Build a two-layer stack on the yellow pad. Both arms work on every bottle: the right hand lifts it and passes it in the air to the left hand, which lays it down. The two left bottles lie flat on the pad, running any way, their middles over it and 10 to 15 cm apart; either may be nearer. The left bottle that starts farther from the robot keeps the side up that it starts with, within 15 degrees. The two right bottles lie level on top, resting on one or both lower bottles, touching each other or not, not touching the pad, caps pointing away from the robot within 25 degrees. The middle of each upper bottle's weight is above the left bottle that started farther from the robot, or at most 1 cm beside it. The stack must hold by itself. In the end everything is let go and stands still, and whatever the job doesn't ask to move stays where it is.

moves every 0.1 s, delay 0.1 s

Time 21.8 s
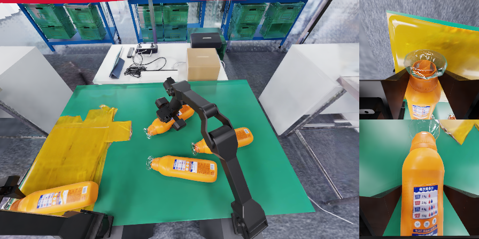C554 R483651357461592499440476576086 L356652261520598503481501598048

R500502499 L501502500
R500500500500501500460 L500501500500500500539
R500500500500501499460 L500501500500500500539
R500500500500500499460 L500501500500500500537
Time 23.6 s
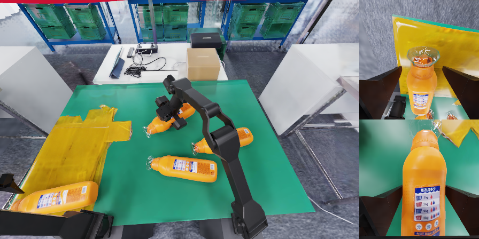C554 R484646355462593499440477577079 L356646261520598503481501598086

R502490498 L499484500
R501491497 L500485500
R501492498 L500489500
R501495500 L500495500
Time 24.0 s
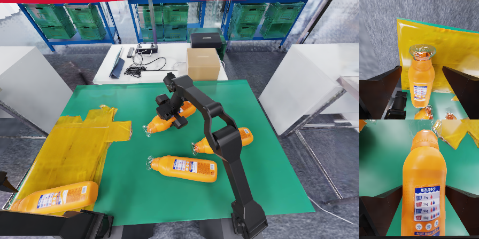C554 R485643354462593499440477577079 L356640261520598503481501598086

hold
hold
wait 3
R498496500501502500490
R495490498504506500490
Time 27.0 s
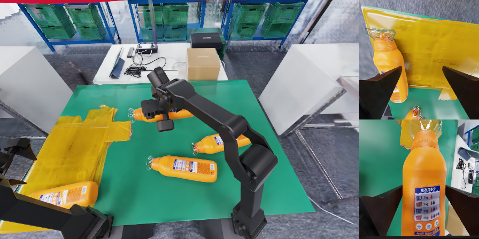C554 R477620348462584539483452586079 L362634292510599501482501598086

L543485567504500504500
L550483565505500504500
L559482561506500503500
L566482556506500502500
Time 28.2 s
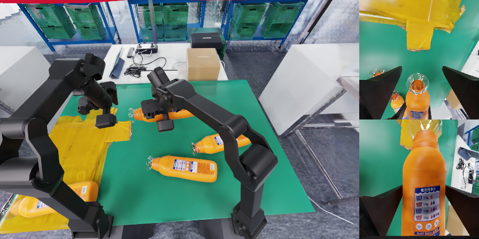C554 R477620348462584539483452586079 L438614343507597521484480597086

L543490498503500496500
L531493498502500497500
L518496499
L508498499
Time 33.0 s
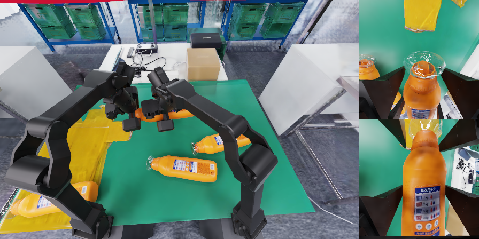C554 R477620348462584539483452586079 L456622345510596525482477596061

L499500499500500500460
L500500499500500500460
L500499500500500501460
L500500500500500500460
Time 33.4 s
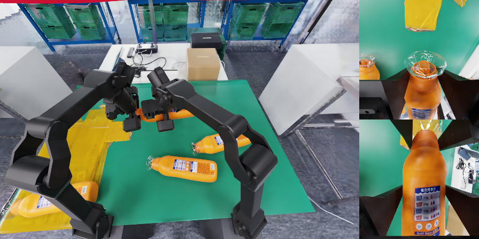C554 R477620348462584539483452586079 L456622345510596525482477596047

R500500499500500500514
R500499500501500500508
R500500500500500500508
hold
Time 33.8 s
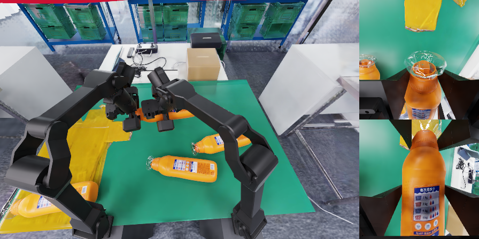C554 R477619348462584540483451586085 L456622345510596525482477596047

hold
hold
hold
R506489494
R515466484
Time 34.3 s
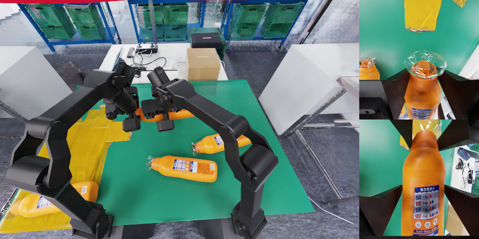C554 R478619348462584540483452586086 L456622345510596525482477596047

R519461480
R511476488
R504494497
hold
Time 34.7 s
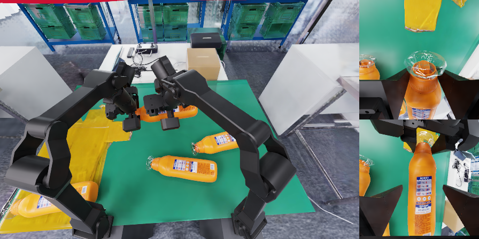C554 R483608343462583540483451586086 L456622345510596525482477596047

hold
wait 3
L496501500
L487503502499500501490
L472506504498500503490
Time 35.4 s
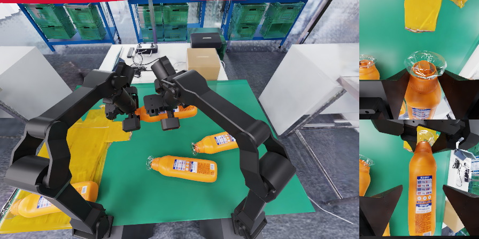C554 R483608343462584540483452586086 L455623345510596525482477596047

L459508506497500504490
L446512504495499504490
L436514500494499503490
L427515496494499503490
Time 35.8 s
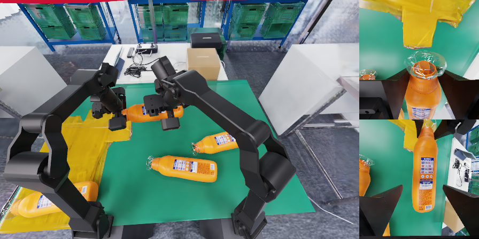C554 R483608343462584540483452586086 L437626347505598520482481596047

L420517489494500502490
L417517481493500501490
L416518472493500500490
L418518463493500499490
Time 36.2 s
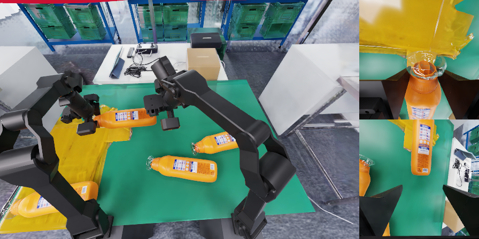C554 R483608343462584540483452586086 L404633341503599511481490598047

L422518456494500497490
L427518449494499496490
L435517445496499495490
L444516443497500495490
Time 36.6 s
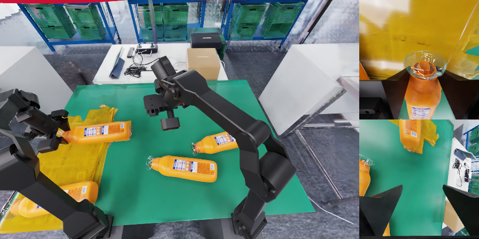C554 R483608343462584540483452586086 L374640323508600503479499598047

L453514443498500494490
L462512446499500494490
L471511452499500495490
L478509461500500496490
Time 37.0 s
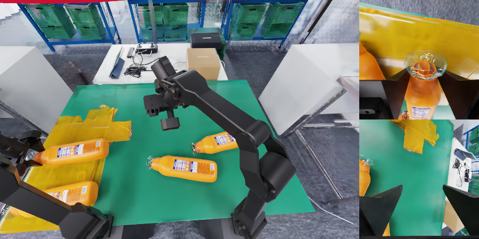C554 R483608343462584540483452586086 L355645302516599502479502598047

L486507471
L492504482
L497502494
hold
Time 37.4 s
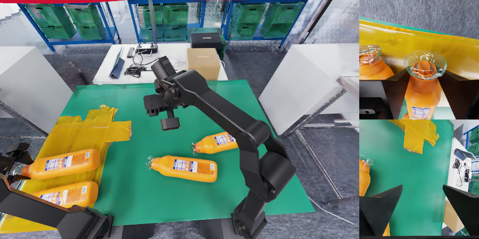C554 R483608343462584540483452586086 L350647291519598502479502598047

hold
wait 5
R506504502499500499500
R523514506496500496500
R546528508492499492500
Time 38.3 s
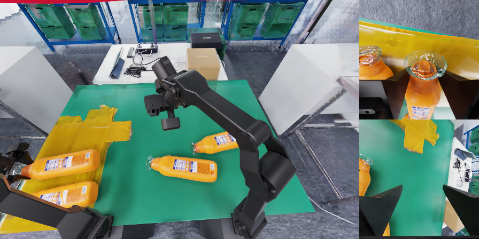C554 R485609343463584539482453586086 L350648291519598502479502598047

R567540507488498489500
R580545501484497490500
R587545492481498493500
R585542481480497497500
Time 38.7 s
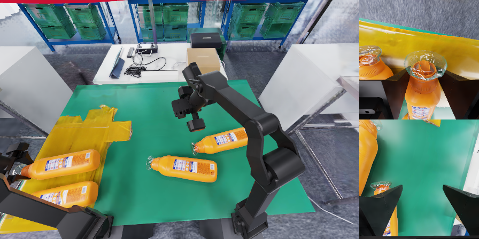C554 R512624345473594522475472593086 L350647291519598502479502598047

R577537471480498501500
R565529467482499505500
R551521468486500507500
R536513473490500507500
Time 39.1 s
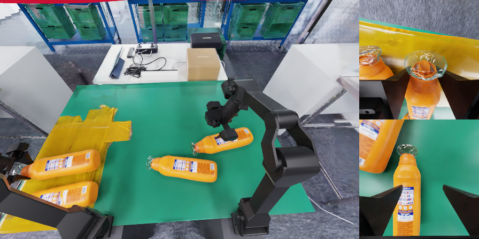C554 R541637333470595496473495596086 L350647291519598502479502598047

R520508483494500505500
R508502493498500502500
R501501498
hold
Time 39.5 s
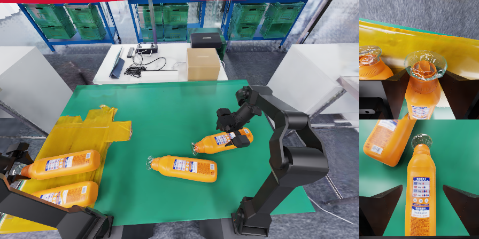C554 R549640327464593489473501596086 L350647291519598502479502598047

hold
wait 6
R498504499 L501504500
R497509499 L501507500
R496512498499501500500 L501509500
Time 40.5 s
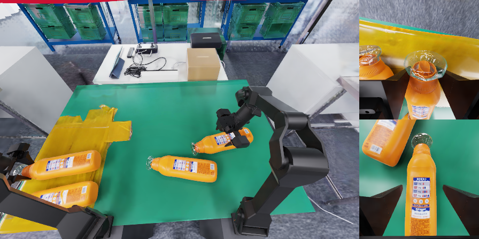C554 R548641327465593490473501596086 L350648291519598502479502598047

R496512498 L500508500
R496514498 L500506500
R496515499 L500505501
R496516499 L499504500
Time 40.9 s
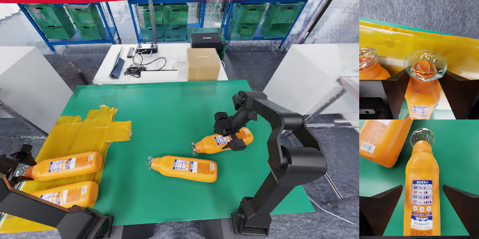C554 R547646326464593490474501597086 L350651291519598502479502598047

R496515499 L499505499
R497511499 L500503500
R498507499 L500504500
R499505500 L500504500
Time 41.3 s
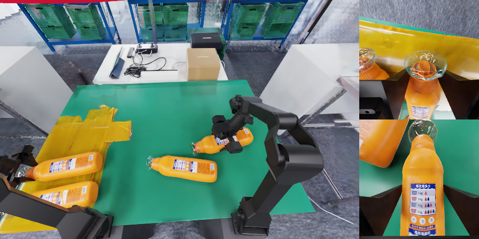C554 R545651326464593490474501597086 L350653291519598502479502598047

R499503500 L500502500
hold
R500500500500500500460 L500501500500500499540
R500501499500500500460 L500501500500500499540
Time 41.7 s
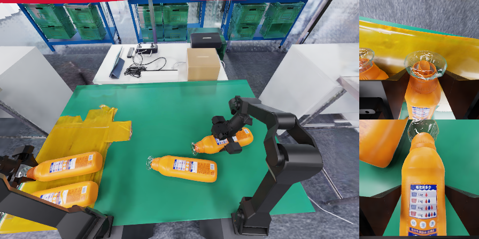C554 R545652326464593489474501597083 L350653291519598502479502598048

R500500500500500500460 L501501500500500499537
R499500500500500500460 L500500500500500500517
R500500500500500500460
hold
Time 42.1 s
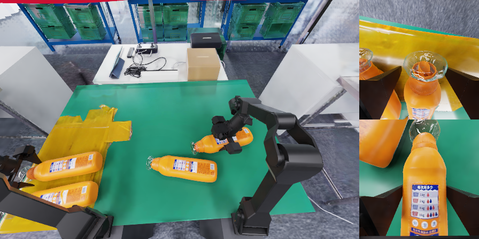C554 R545652326464593490475501597079 L350654291520598502479502598087

hold
hold
R500494500 L500494500
R500488500 L499488500
R500487501 L500485500
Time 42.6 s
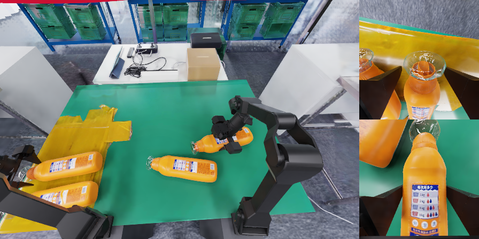C554 R545651326464593490475501597079 L350652291520598502479502598086

R500488500 L500485500
R500489501 L501485500
R500489500 L500485500
R500490500 L500485500
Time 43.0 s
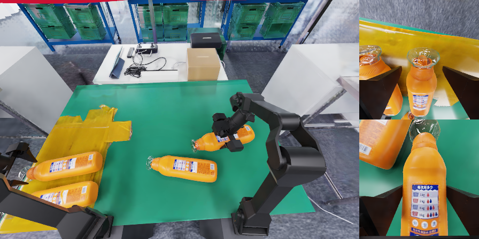C554 R545646326464593490475501597079 L350646291520598502479502598086

R500490501 L500485500
R500490500 L500485500
R500492500 L500489499
R501496500 L501495499
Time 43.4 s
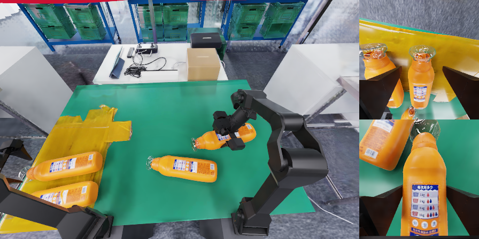C554 R545643326464593490475501597079 L350640291520598502479502598086

hold
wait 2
R498499502501500499490
R491499507503500497490
R482499512506500494490
